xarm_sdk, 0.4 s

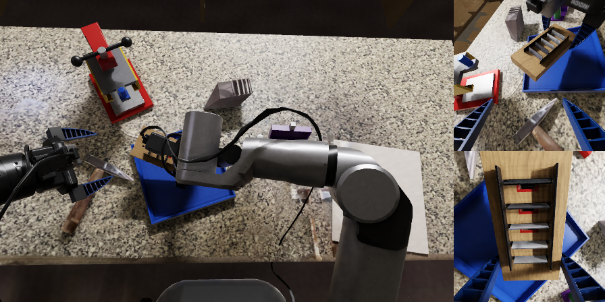R 408 38 78, 26 15 -95, 91 -38 19, 80. L 396 244 145, 45 -64 -62, -89 -38 -25, 102. Camera 156 -12 848, 34 -6 -94, -1 -100 6
right.set_servo_cartesian([407.7, 37.7, 77.7, 168.8, -13.3, 70.1])
right.set_gripper_position(666)
left.set_servo_cartesian([395.8, 244.2, 144.5, -157.9, -48.1, -83.6])
left.set_gripper_position(850)

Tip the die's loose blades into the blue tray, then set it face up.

right.set_servo_cartesian([444.3, 11.3, 90.0, 160.6, -16.3, 93.0])
right.set_gripper_position(323)
left.set_servo_cartesian([422.4, 167.4, 153.3, -153.8, -42.2, -105.2])
